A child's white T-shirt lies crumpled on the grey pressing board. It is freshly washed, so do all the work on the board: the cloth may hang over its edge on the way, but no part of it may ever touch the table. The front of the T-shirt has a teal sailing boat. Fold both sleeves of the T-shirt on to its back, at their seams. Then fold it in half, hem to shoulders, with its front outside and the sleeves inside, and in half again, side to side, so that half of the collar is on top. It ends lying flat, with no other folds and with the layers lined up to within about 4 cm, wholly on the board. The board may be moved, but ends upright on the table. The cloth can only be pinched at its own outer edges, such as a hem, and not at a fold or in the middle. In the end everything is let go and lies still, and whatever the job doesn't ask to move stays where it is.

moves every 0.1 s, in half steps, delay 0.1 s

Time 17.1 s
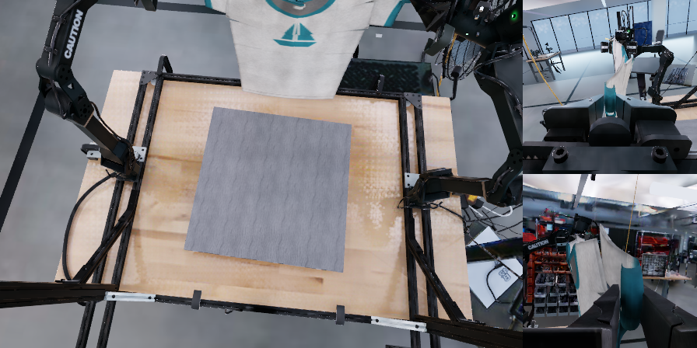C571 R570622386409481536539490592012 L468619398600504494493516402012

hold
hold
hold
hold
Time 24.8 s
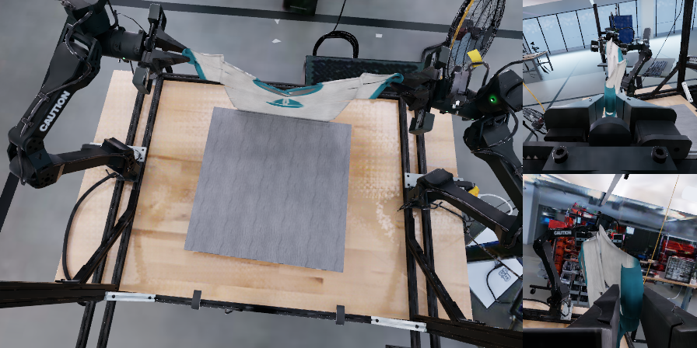C571 R565644351404482521525478594012 L463642363599505488487517402012

R496514474508490497490 L496516476
R498516474508490497490 L498516476
R498518474506488496490 L496516476504502500490
R496518476506488496490 L496520476
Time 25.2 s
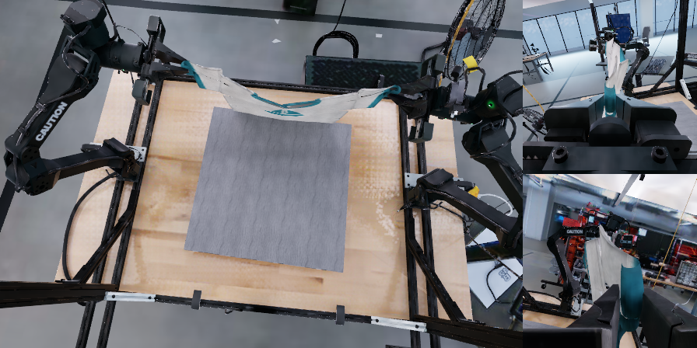C571 R564647346402484514518473594012 L462645358599505488487519403012

R496520476506488496490 L496520478504502500490
R498520476506490496490 L498520478504504500490
R498520476506490496490 L498520478506504500490
R496520476505488494490 L498520478506504502490
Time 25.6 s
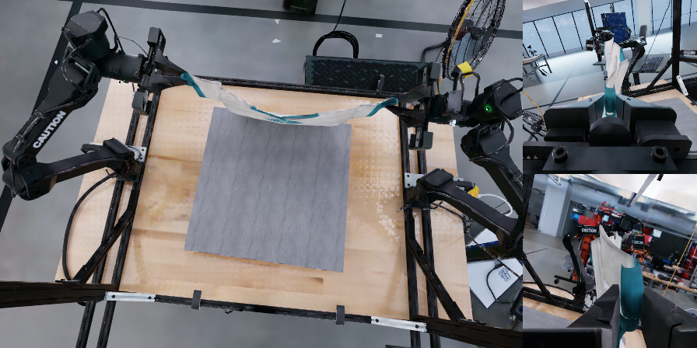C571 R563650341401486506510468594012 L462649353599505485484522404012

R497514484504492496490 L497512484
R499514484504492496490 L497514486502504500490
R499518482504492496490 L499518482504506502490
R498520478504490496490 L498522478506508502490
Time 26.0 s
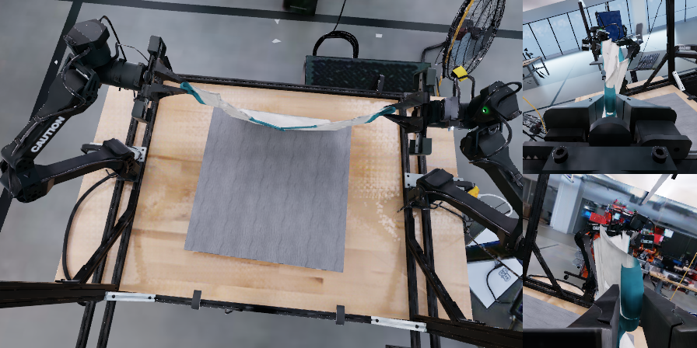C571 R563653338401490499503466594012 L461652349598506483482525405012

R496522476506490496490 L496522478506508502490
R496522476506490496490 L496522480504508502490
R498522476506488496490 L496520478504510502490
R499516484504492496490 L499516484504506502490
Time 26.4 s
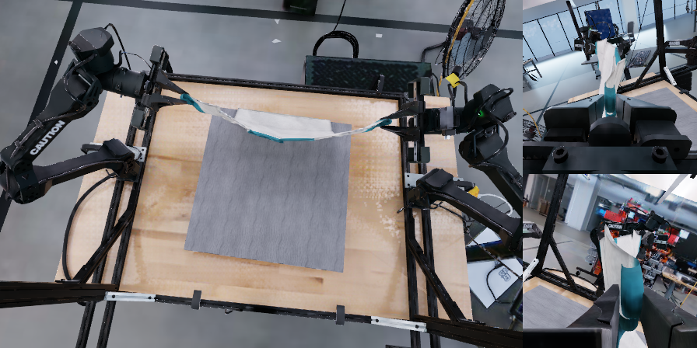C571 R562658333401493492495462593012 L461656345597508477476528407012

R499516482504492496490 L499516484506506502490
R499520482504492496490 L499520482506506502490
R496524480504492496490 L496524480504508502490
R496524478506492496490 L496524480504508502490
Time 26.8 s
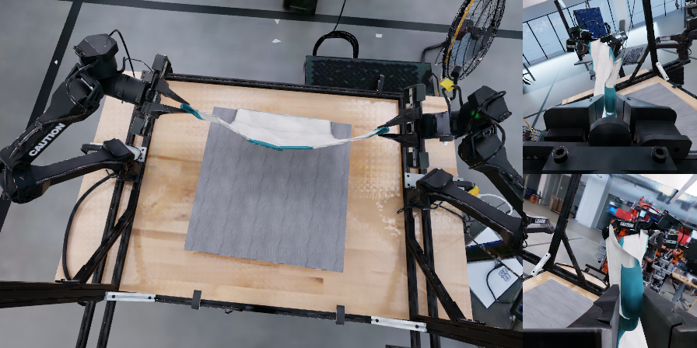C571 R561661329401496486488460591012 L460659341596510473471531410012

R498522478506492498490 L496522480506508502490
R498524480506492498490 L498524480506508502490
R496524480504492496490 L498524480506508502490
R497520482504494496490 L499520484504506502490
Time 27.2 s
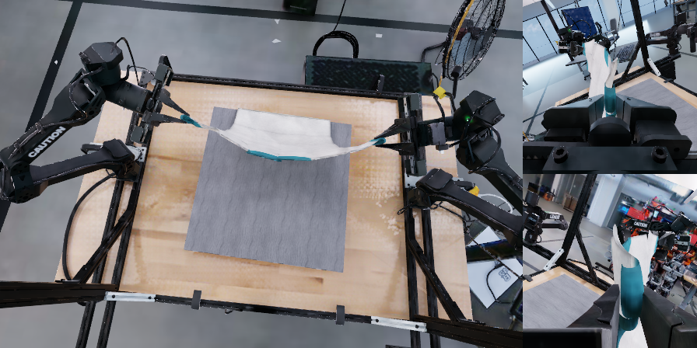C571 R561666325402499480482458589012 L460664337594512467465534413012

R499520484506492496490 L497518484504508502490
R499524482506490496490 L499524484506510503490
R498526480506488496490 L499526482506510503490
R496526480503488494490 L499526482506510503490
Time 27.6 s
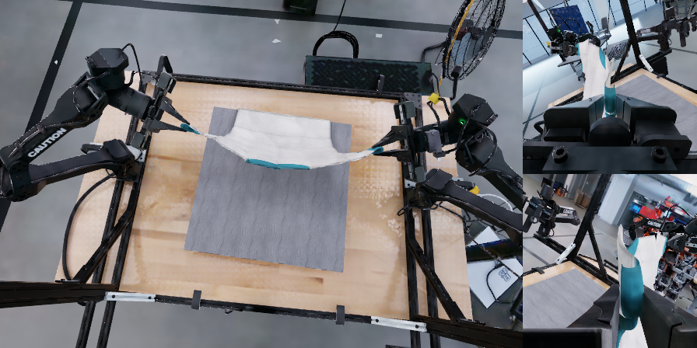C571 R560670321403503474476455586012 L459668333591514462460537416012

R497524482503488494490 L499524482506512503490
R498526480506488496490 L499524482506512503490
R499516488504494498490 L499516488504506502490
R497518488504492496490 L499518488504508504490
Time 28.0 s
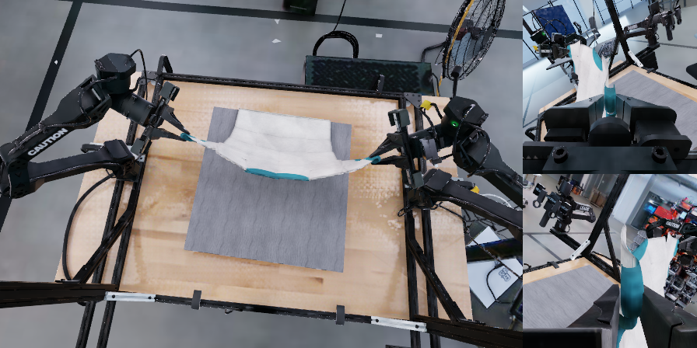C571 R560674317406507467468452582012 L459672329588518456453540422012

R497522486505490494490 L499522486508510505490
R497524482509488493490 L499526484510512503490
R497526482509486493490 L499526484510512503490
R497522484508488495490 L499526486508510505490
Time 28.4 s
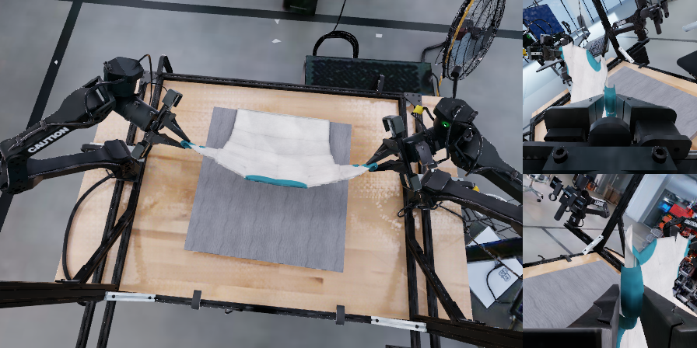C571 R559678315409512461460450577012 L458676326585522451447544427012

R497522484507488493490 L499524484510512505490
R497524482509488491490 L501524482510512505490
R495526482509488491490 L501524482510512505490
R495526482509488493490 L501526482511512507490
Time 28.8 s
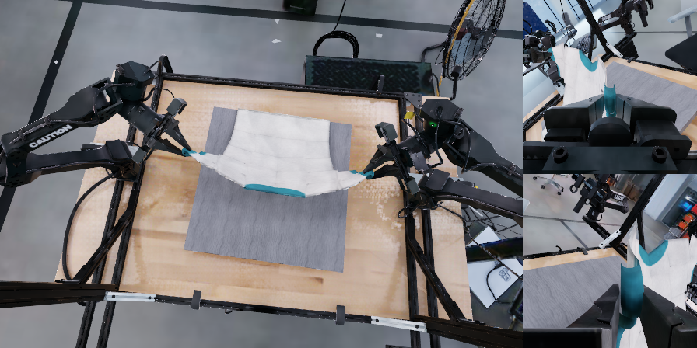C571 R558683311413520455451448570012 L458681322579528446439547435012

R495520486507490493490 L501522488508510505490
R497520486507490493490 L501520486510510505490
R495522482509490491490 L501522484510510505490
R494524480509488491490 L500524480513512507490
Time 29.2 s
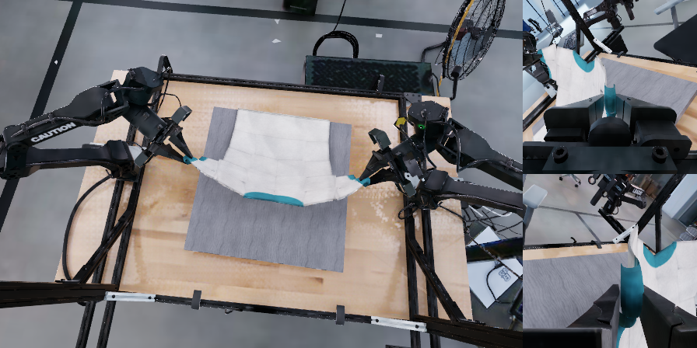C571 R557687308418527449444447564012 L458685319574535442433548444012

R494522480509488491490 L501524482513512507490
R497520484507490493490 L501520486510508505490
R495520484507490491490 L503522484508508505490
R495520482509490491490 L503522482511510507490
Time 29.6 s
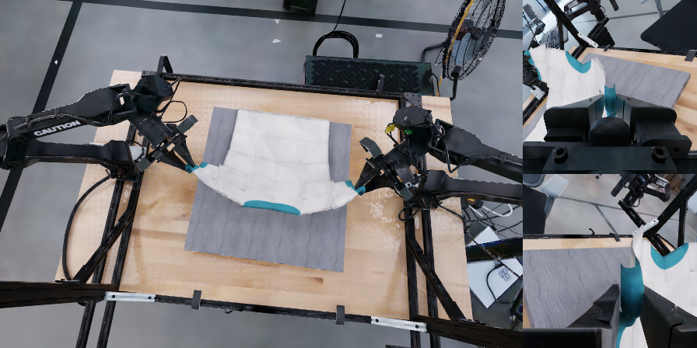C571 R556692305424535445435449556012 L459690315567543440427549453012

R492522481509490489490 L500524480513512509490
R493524483509490489490 L501522482513510507490
R495518486505490492490 L501520486508508505490
R495516484507490489490 L503520484513510507490
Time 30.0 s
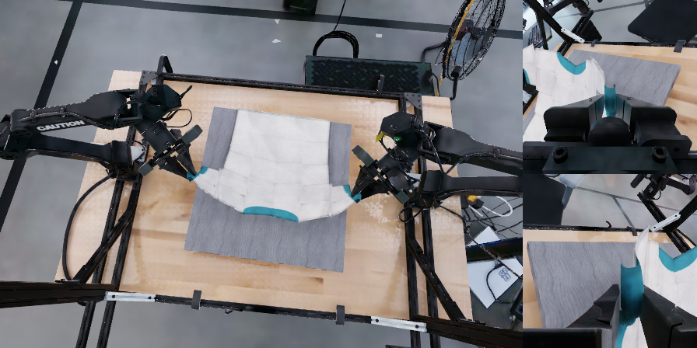C571 R554697301431544442428451548012 L459695311561551439421548462012

R492518481509488485490 L504520480517512511490
R490518479510488481490 L504520478521514512490
R495512486507492487490 L503512488513508507490
R495510486507494485490 L503510486513508507490
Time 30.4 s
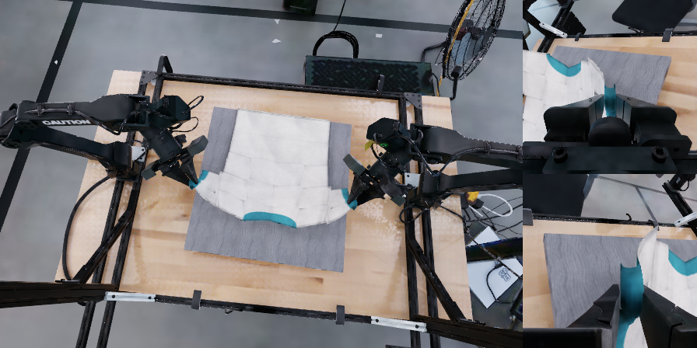C571 R553700297441554440419456539012 L459699307552561440415546474012

R491514483508492481490 L504512480519512510490
R490512481508490481490 L504512480521512510490
R490514481508492481490 L505514482519510512490
R490514479512492479490 L506514477519510512490
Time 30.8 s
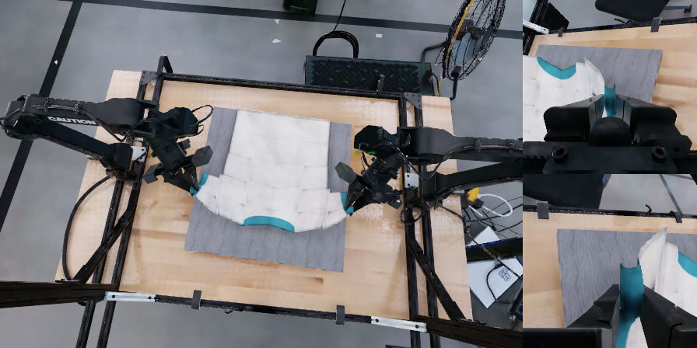C571 R551703294452564440412464532012 L460701303543571444411543486012

R490514477512492479490 L506514477521510512490
R490514479512494481490 L504514478521508512490
R490512479515494483490 L504514476521508512490
R488514479515494485490 L504516476519506510490
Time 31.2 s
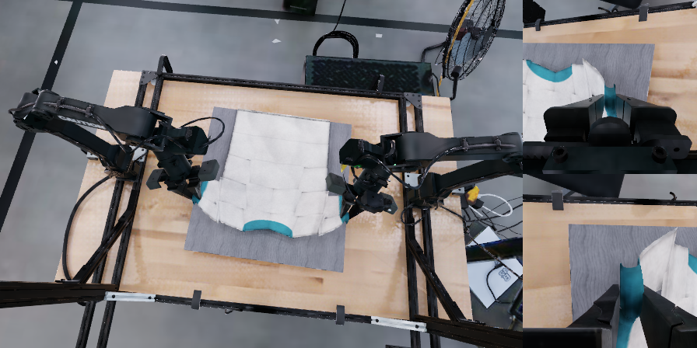C571 R549706290464575444407474525012 L461704299533582453407536498012

R491512483511496487490 L505512482515504509490
R492510481513498491490 L505510482515502507490
R492508477515498491490 L504510478518502505490
R490510475517498491490 L504512474520502504490
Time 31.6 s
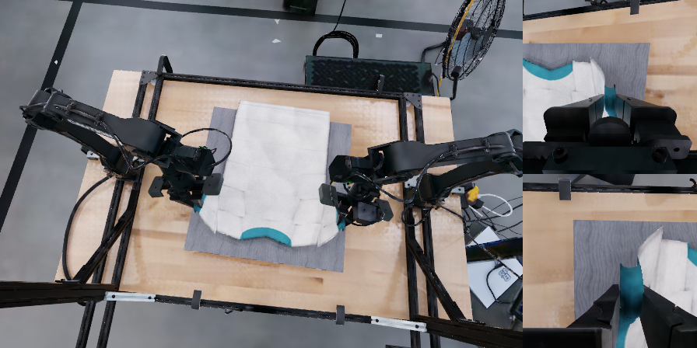C571 R547708286473583451404480519012 L461707294526588461405531505012

R488510477517500491490 L504510474520502504490
R495506486511500493490 L503506486512500503490
R495504486510500495490 L501506486510500501490
R495506482510500497490 L503508484512498499490
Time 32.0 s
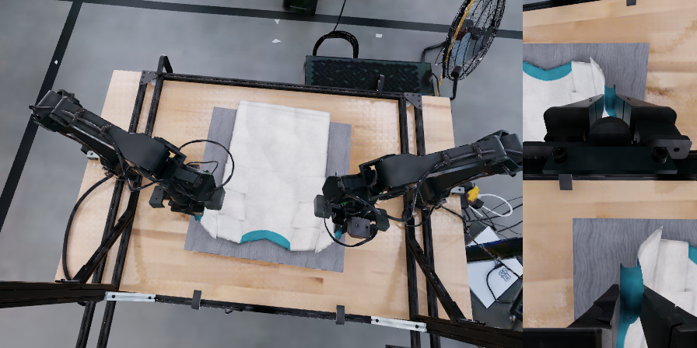C571 R546709282478589459403483517012 L462709290524593471404528510012

R492508479514500497490 L502508478514500499490
R493506483512502497490 L503508482514498499490
R493506485512502497490 L503506484512498501490
R495506486510502497490 L503506486512498501490
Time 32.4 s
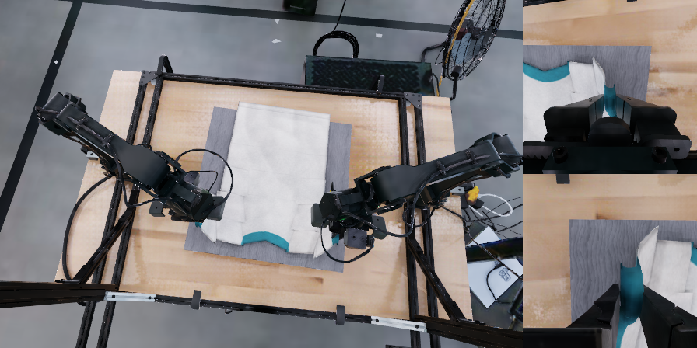C571 R544711278479592467403484516012 L462710286524595480404527512012

R497504490508500497490 L503504490508498499490
R497502490506500500490 L501504490506498498490
R497502490506502502490 L501504492506498498490
R495504490506502502490 L501504490508500497490
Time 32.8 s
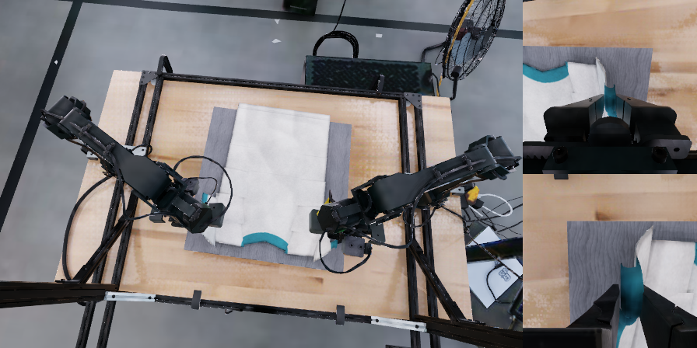C571 R544711276480594473402484515012 L462711284525596485404527512012

R495504490506502500490 L501504492508500497490
R497504492506502500490 L501504492506498498490
R497504492506502500490 L501504492504498498490
R497504492506500500490 L501504492506498500490
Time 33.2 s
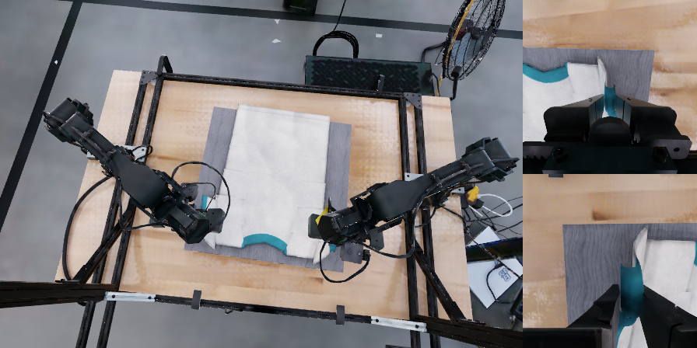C571 R543712275480595477403483515012 L462712282527596490405528513012

R497502492506500502490 L501504492506500500490
R497502492 L501504492506500498490
R497504492504502500490 L501504492
R497502492504502500490 L502504494506498498490
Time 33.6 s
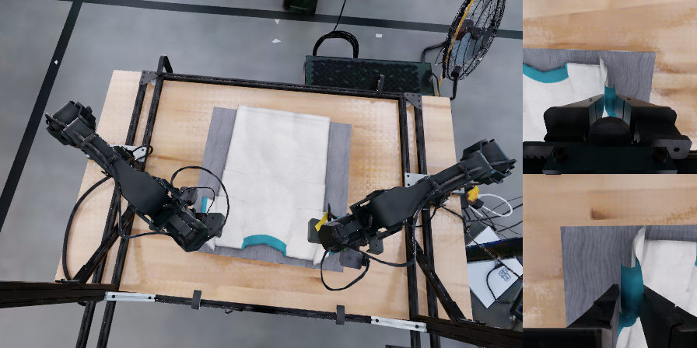C571 R542713273479596481403482515012 L463713281528596493405528514012

R497504492506502500490 L501502492506498498490
R497504492506500500490 L501502492506498498490
R497502492506500500490 L502504494
L500502498
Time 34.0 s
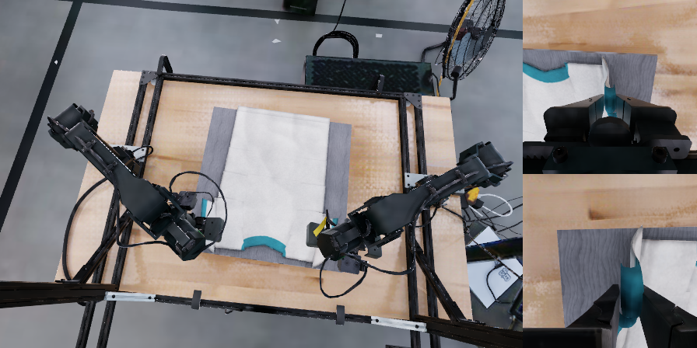C571 R541713272479597484403482515012 L463713279529596497405529514012

hold
hold
hold
R493498507500502494490 L512496503504498506490
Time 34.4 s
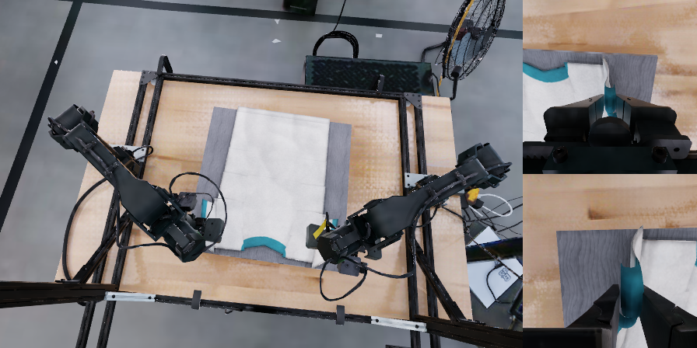C571 R541713271479597486403481515012 L463714279529596497405529514012

R481494512501504490490 L522494504507496511490
R475492512503504486490 L528492504505496514490
R477492510503504486490 L524492504505496514490
R481492510501504488490 L522494504505496512490
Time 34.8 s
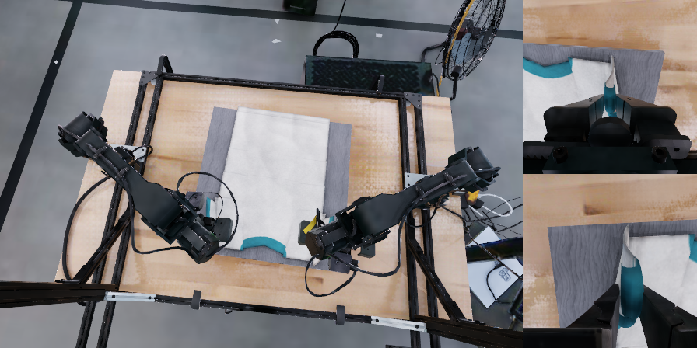C571 R538712273486598487402488517012 L467712280522597502403522512012

R483498509499504492490 L520498504503498508490
R483504507 L518504503500498506490
R485506507 L518508501500498506490
R487506507500502498490 L514508503
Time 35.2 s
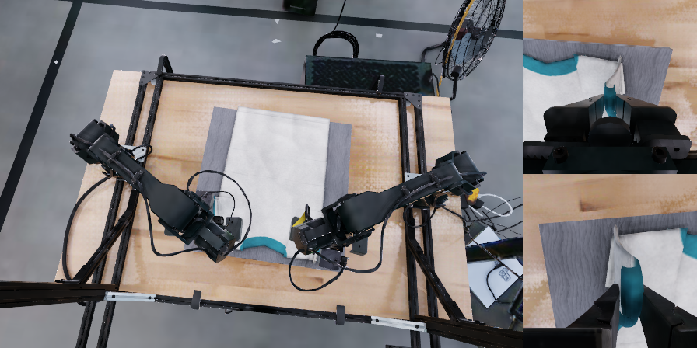C571 R534712275491599488402493520012 L471713280517599504402516510012

R486506505 L512504503500500504490
R486504505 L512504503500500504490
R490504505502502500490 L512504501500498504490
R492504505 L510504503
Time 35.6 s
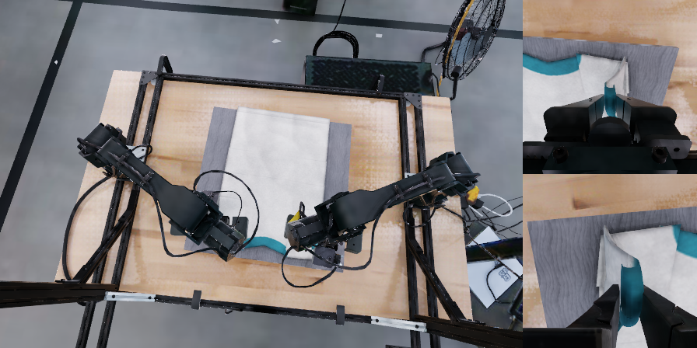C571 R532713276492599488402494521012 L474714281514599504401513510012

R490504505 L508504501500500504490
R490502503500502498490 L508504501
R492504503 L508504501500500504490
R492502503 L508504501
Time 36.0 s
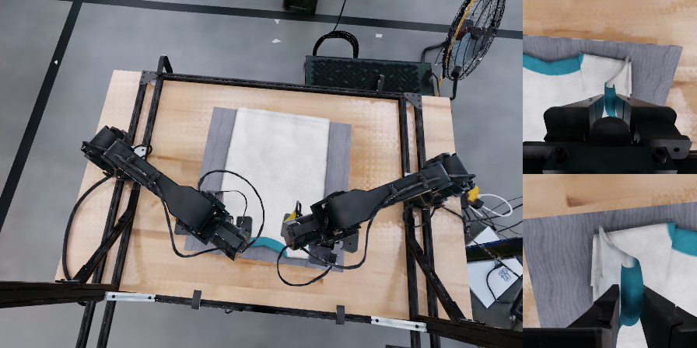C571 R530714277492599489403495522012 L475715281511599505401511509012

R492504505 L508504501502498502490
R492504505 L508502501
R494504502500502498490 L508502501500498502490
R492502503 L508504501500500504490
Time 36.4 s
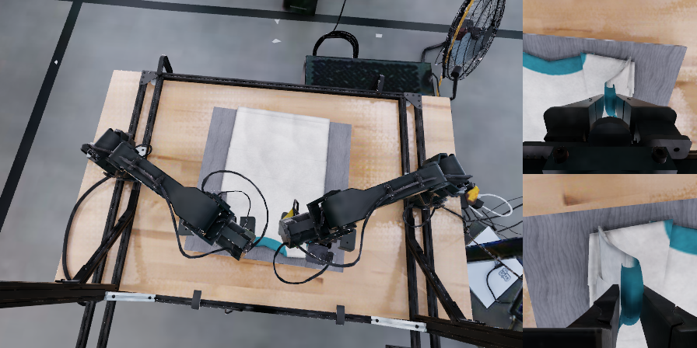C571 R529715278493599489403495522012 L477715282510599505401510508012

R492502503 L508504501
R492502505 L508504501
R494502502 L506502500500500502490
hold
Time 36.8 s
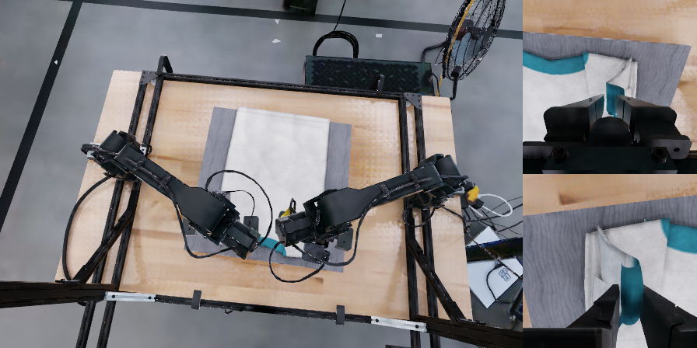C571 R528715279493599489403496523012 L479716282508600505401508508012

hold
hold
hold
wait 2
R500500500500500500517 L500502500500500500517
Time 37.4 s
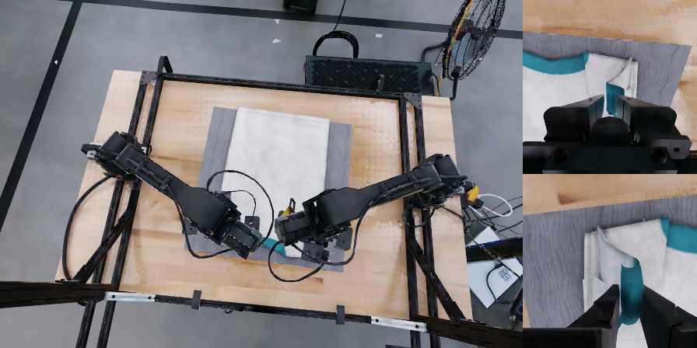C571 R528715279493599489403496523012 L479716282508600506401507508012

R500500500500500500517 L500500500500500500517
R500500500500500500514 L500500502500500500514
hold
hold
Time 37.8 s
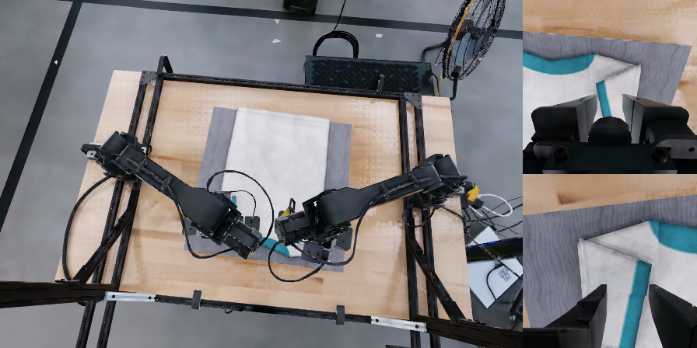C571 R528715279493599489403496523027 L479716282507600506401507508027

hold
hold
R500470500497500508500 L500470500493500489500
R502440502493500517500 L500442498486500477500
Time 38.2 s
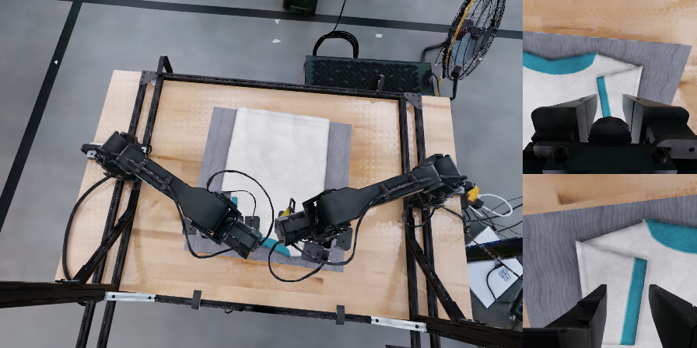C571 R527715279493599489403496523027 L479715282508600505401508508027

R510426505490500523500 L492426503481500469500
R519428508490502523500 L483428509481500469500
R533432513492502523500 L471432518483500469500
R541434517492500521500 L462432523481500469500
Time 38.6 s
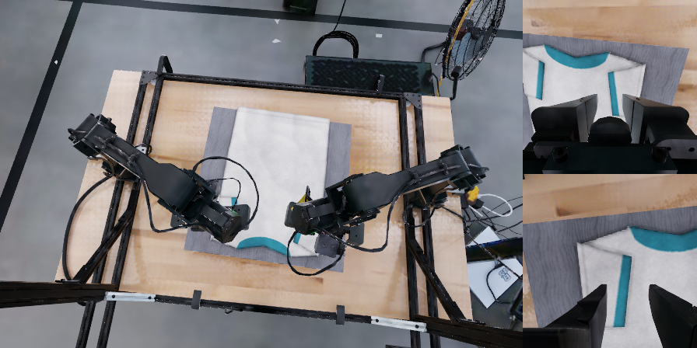C571 R530701280478596482404483524027 L477701283528596493404528506027

R548434520492500521500 L458434526482498471500
R548434520492500523500 L458432526482500471500
R548434520492500523500 L456432526482500471500
R548434518492500523500 L456432526481500469500
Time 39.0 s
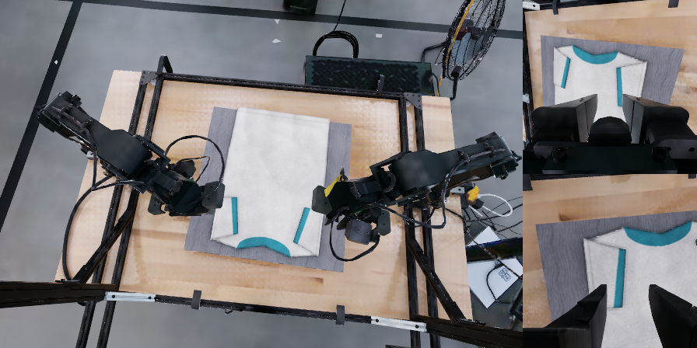C571 R539687283463590477408469526027 L469687288547586481412548501027

R529462512495500512500 L475460516490500481500
R510488503 L492486505498500494500
hold
hold
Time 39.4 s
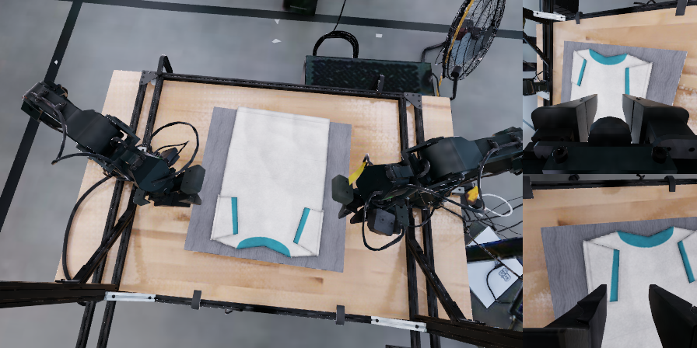C571 R544680285456586474411463527027 L464679290556579476418557498027

hold
hold
R491504507498504498500
R470514523496516498500
R442530549492532497500
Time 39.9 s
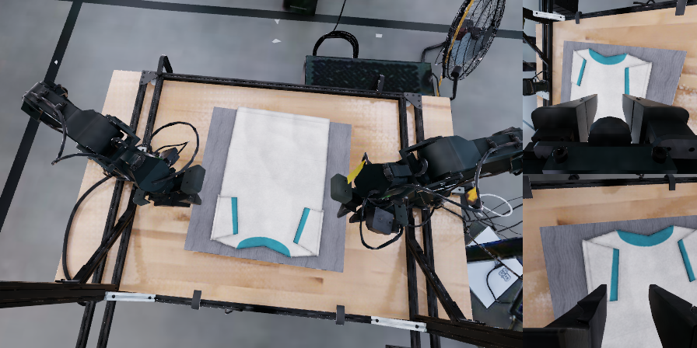C571 R542680286456586475411464529027 L464679290556579476418557498027

R418546577488546497500
R405560608484558495500
R403570636482566497500
R413580664480574498500
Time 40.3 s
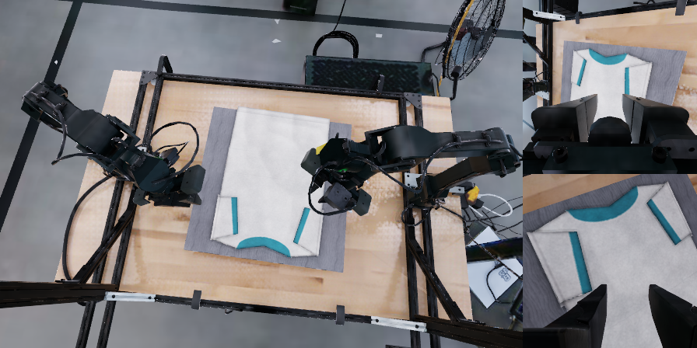C571 R527691304451585483426469560027 L464679290556579476418557498027

R431590686478576500500
R454594698478578502500
R478594700478576502500
R501590689478570504500
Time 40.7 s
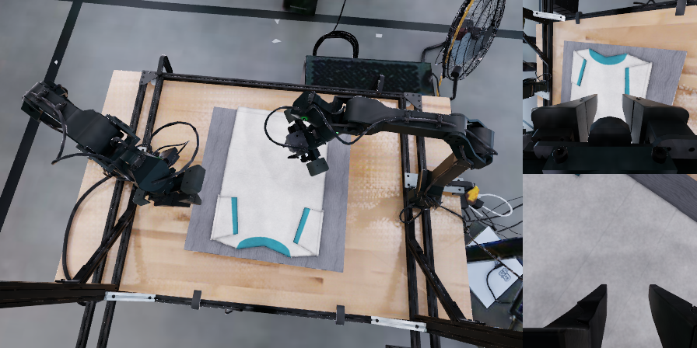C571 R516709341446584499468480593027 L464679290556579476418557498027

R522580671482562505500
R534568640486552505500
R532552602488538503500
R521532560492524503500
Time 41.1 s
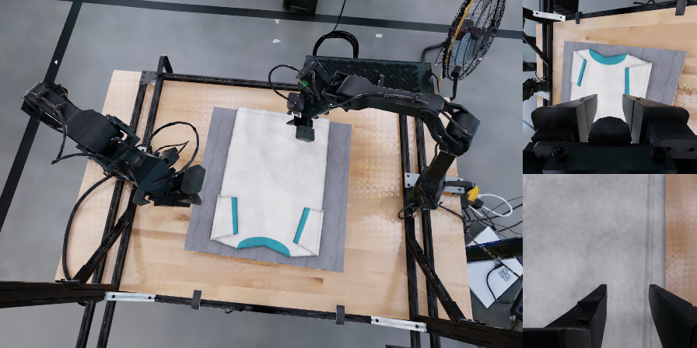C571 R522725373446583513509491599027 L464679290556579476418557498027

R508512523498510502500
R502504504
hold
hold
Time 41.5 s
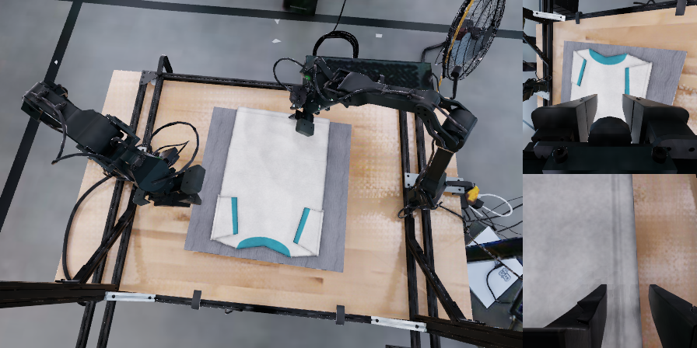C571 R524728377446583515516493598027 L464679290556579476418557498027

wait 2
R496504500498500500509
R492506501498500500509
R490506503500500500505
R492506503
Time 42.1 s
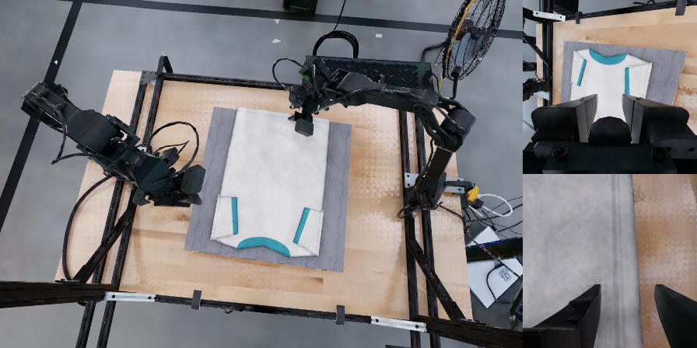C571 R523728378446583514516494598036 L464679290556579476418557498027

R494506504
R492506505
R492506503
R492504503
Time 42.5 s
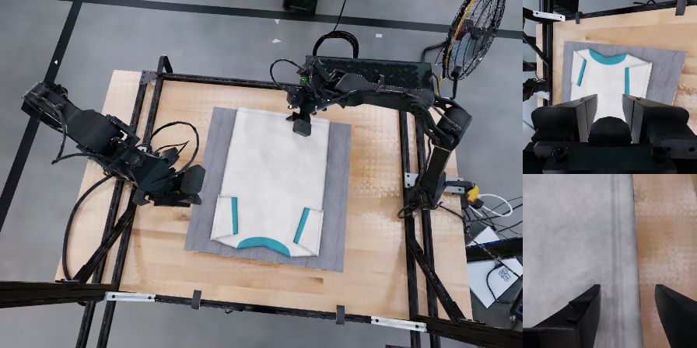C571 R522730378446583514516493598036 L464679290556579476418557498027

R492504503
R494504502
R498506502
R500508502
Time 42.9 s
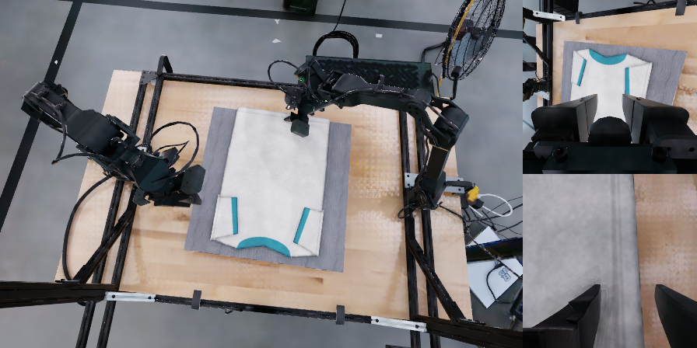C571 R520731378446583514516493598036 L464679290556579476418557498027

R500508502
R500506500500500500464
R502506502500500500464
R500502500500500500478
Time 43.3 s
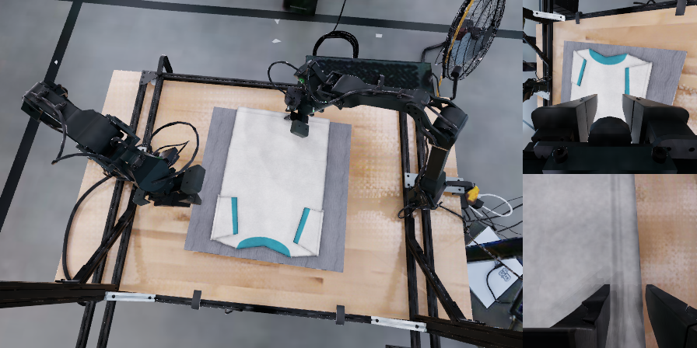C571 R520732378446583515516493598018 L464679290556579476418557498027

R500500502500500500489
R500500500500500500489
R500500502500500500489
R499478486514500497490
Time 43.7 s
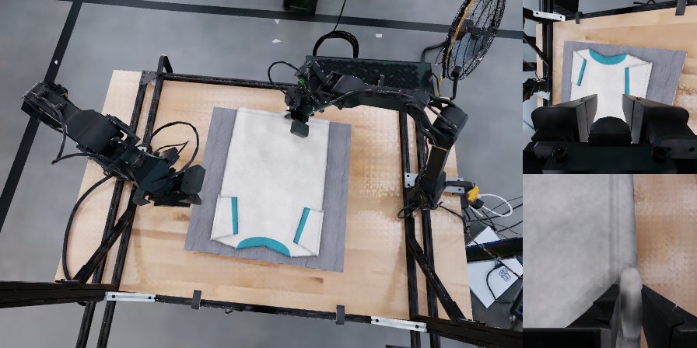C571 R520732378445583515516493598012 L464679290556579476418557498027

R500454470528500496490
R497438462536500495490
R497436464538500495490
R494428448530500496490
